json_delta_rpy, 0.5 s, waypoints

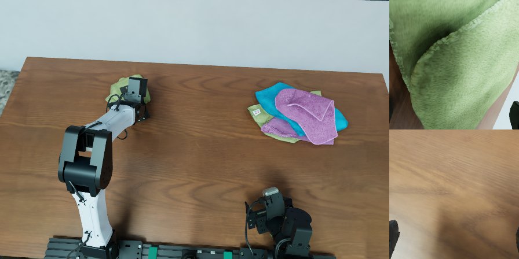R 176 -216 76, 73 22 -65, 33 -94 5, 94. L 536 256 43, 59 29 -75, 68 32 66, 94. Camera 53 -8 868, 41 2 -91, 6 -100 0

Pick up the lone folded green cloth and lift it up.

{"right": {"position": {"x": 0.0, "y": 0.0, "z": 0.1}}, "left": {"position": {"x": 5.4, "y": -1.5, "z": -14.5}, "rotation": {"roll": -0.2, "pitch": 0.4, "yaw": -1.5}, "grip": 0.88}}
